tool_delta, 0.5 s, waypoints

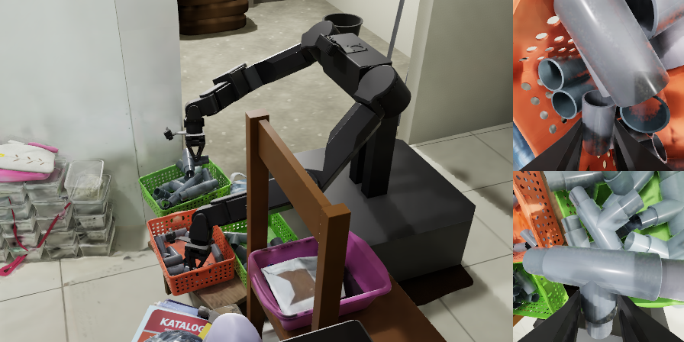R -213 1092 1682, 3 95 -31, -15 31 94, 36. L -185 1225 1257, -16 91 -38, 15 40 90, 29. Camera 1279, 0 56 83, 100 0 0

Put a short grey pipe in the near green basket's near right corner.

R497499511498502504464 L501493481501500500471
